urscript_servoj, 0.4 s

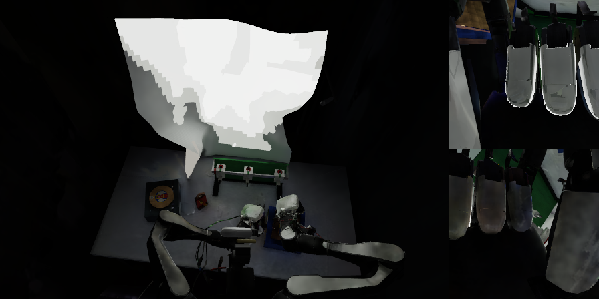R joints -23 -37 14 -82 -68 13, 305 -246 172, 2 13 -99, -100 9 -1, 21, tips 44 96 68, 47 49 74, 26 76 7, 41 75 -7, 54 72 -21. L joints 36 -100 57 -67 -60 111, 325 -145 35, -18 -85 -50, 98 -21 0, 16, tips 46 -91 65, 45 -48 68, 25 -71 7, 30 -78 -17, 50 -69 -22. Camera -93 22 1288, 56 0 -83, -2 -100 -2
servoj([-0.4097, -0.6505, 0.2527, -1.4361, -1.1817, 0.2233]) # right
rq_move(200) # right
set_thumb([0.044, 0.096, 0.068]) # right
set_index([0.047, 0.049, 0.074]) # right
set_middle([0.026, 0.076, 0.007]) # right
set_ring([0.041, 0.075, -0.007]) # right
set_little([0.054, 0.072, -0.021]) # right
servoj([0.6365, -1.7405, 0.9976, -1.1610, -1.0537, 1.9439]) # left
rq_move(212) # left
set_thumb([0.046, -0.091, 0.065]) # left
set_index([0.045, -0.048, 0.068]) # left
set_middle([0.025, -0.071, 0.007]) # left
set_ring([0.030, -0.078, -0.017]) # left
set_little([0.050, -0.069, -0.022]) # left

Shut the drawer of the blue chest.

rq_move(182) # right
set_thumb([0.044, 0.095, 0.068]) # right
servoj([0.6368, -1.7485, 1.0042, -1.1604, -1.0550, 1.9450]) # left
rq_move(172) # left
set_thumb([0.046, -0.093, 0.066]) # left
set_index([0.045, -0.047, 0.069]) # left
set_ring([0.030, -0.078, -0.018]) # left
